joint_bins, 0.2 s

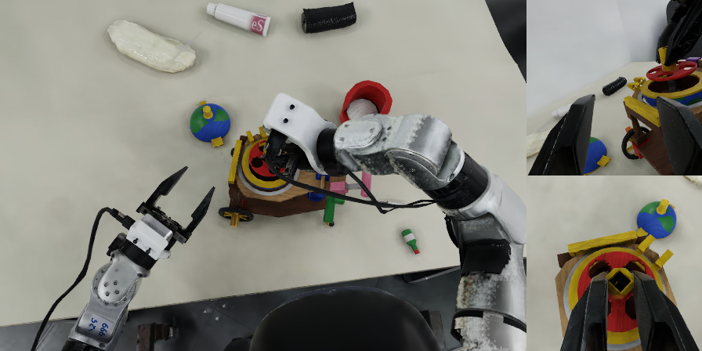R joints -84 -41 35 -2 76 75 7, 331 9 178, 36 64 -68, 87 -50 -1, 16. L joints -7 61 -14 -12 -39 -29 -15, 296 119 178, 70 -69 19, -63 -72 -30, 44. Camera 94 49 686, 37 -5 -93, -13 -99 0

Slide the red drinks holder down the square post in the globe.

128 123 139 127 133 116 126 0 128 128 128 128 128 128 128 132
